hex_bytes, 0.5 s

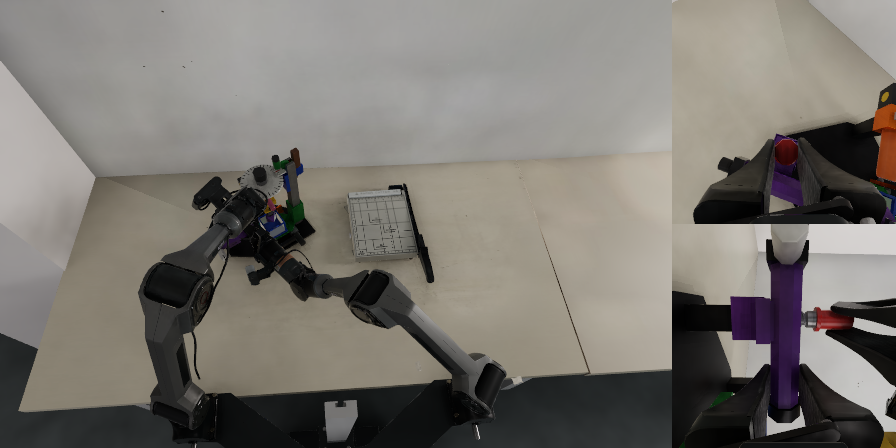R -233 928 552, -71 -1 70, 0 -100 -1, 22. L -291 869 554, -48 81 34, 57 0 82, 18. Camera 992, 0 85 53, 100 0 0

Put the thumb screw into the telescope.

800800800800800800FFF7B27F0898800800800FFF
